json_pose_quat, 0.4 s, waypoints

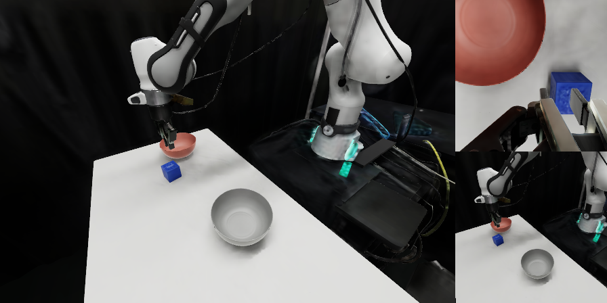R 564 -325 125, 0 2 -100, -20 98 2, 26. Camera 664 286 472, -43 -71 -56, -85 53 -3
{"arm": {"position": [0.564, -0.325, 0.125], "rotation": [0.001, 0.102, -0.995, -0.012], "gripper": 0.026}}

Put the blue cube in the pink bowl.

{"arm": {"position": [0.590, -0.287, 0.104], "rotation": [0.001, 0.087, -0.996, 0.001], "gripper": 0.084}}
